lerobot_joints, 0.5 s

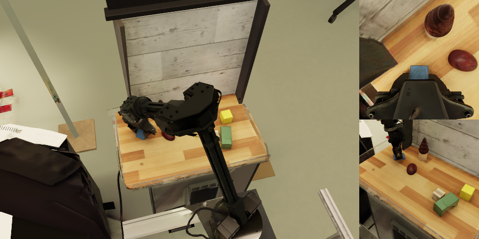R joints 31 26 14 -11 44 75, 325 157 19, 15 -10 -98, -62 -79 -2, 29. Camera -142 156 744, 55 -13 -83, -23 -97 0
{"j1.pos": 30.9, "j2.pos": 26.5, "j3.pos": 14.4, "j4.pos": -10.6, "j5.pos": 44.1, "j6.pos": 75.4, "grip.pos": 55}

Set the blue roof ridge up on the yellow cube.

{"j1.pos": 30.7, "j2.pos": 22.8, "j3.pos": 13.1, "j4.pos": -9.4, "j5.pos": 49.6, "j6.pos": 73.5, "grip.pos": 40}
